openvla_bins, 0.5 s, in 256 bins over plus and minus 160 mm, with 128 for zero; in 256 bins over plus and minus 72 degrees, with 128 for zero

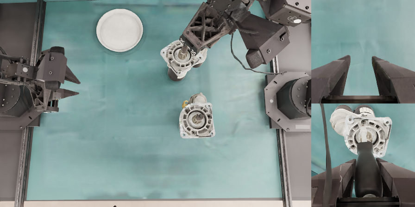R 110 -144 523, -5 17 98, -74 66 -16, 22. L -217 -44 644, 55 16 82, -1 98 -18, 25. Camera 799, 2 -19 -98

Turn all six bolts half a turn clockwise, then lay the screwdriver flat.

128 129 132 128 129 127 0 128 128 128 128 128 128 90
